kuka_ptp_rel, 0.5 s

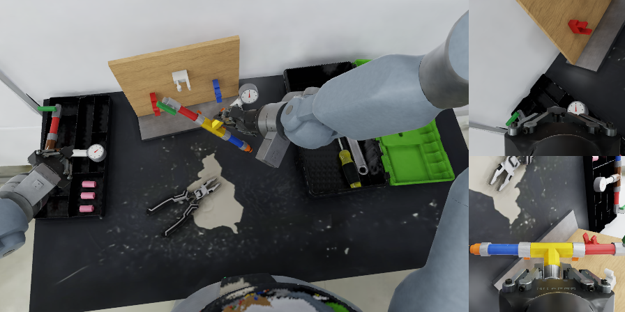R joints -115 -75 50 113 21 -7 15, 494 3 146, 44 54 -72, 27 69 67, 24. L joints 89 49 -6 -126 -73 -13 -25, 455 356 168, 72 -10 -68, -60 -58 -55, 0. Camera 111 15 940, 34 -4 -94, -12 -99 0

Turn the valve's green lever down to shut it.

R: PTP_REL {A1 -0.66, A2 -8.77, A3 7.16, A4 -0.92, A5 -6.96, A6 -14.38, A7 -14.79}
R: GRIP(0.0)
